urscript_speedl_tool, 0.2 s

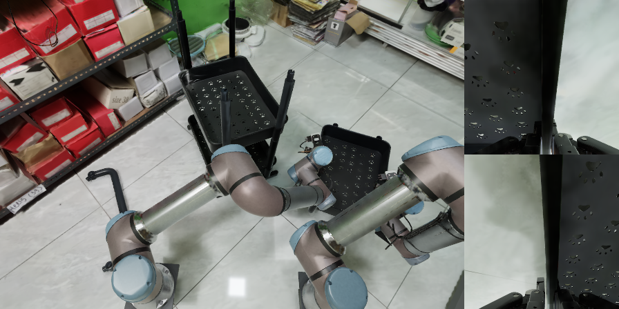R 716 1089 538, 27 77 59, -91 0 41, 11. L 436 1092 742, 24 77 59, -92 0 39, 11. Camera 1209, 0 83 55, 100 0 0

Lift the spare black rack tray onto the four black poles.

speedl(in_tool([-0.152, 0.026, -0.226, 0.00, 0.00, 0.00]), a=5) # right
rq_move(255) # right
speedl(in_tool([-0.151, 0.030, -0.227, 0.00, 0.00, 0.00]), a=5) # left
rq_move(255) # left
